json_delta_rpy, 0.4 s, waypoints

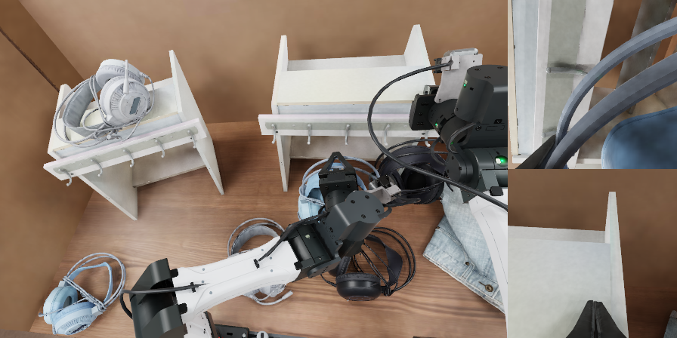R 447 -232 426, 95 4 -32, 4 -100 1, 0. L 341 -68 331, 99 -1 -15, -15 -21 -97, 45. Camera -9 -15 859, 53 20 -82, 11 -98 -17

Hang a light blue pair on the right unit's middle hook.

{"right": {"position": {"x": 3.3, "y": 0.8, "z": -29.7}, "rotation": {"roll": 0.1, "pitch": 5.0, "yaw": -0.4}}, "left": {"position": {"x": 31.2, "y": 0.8, "z": -1.1}, "rotation": {"roll": -1.0, "pitch": 0.0, "yaw": 0.6}, "grip": 0.00}}
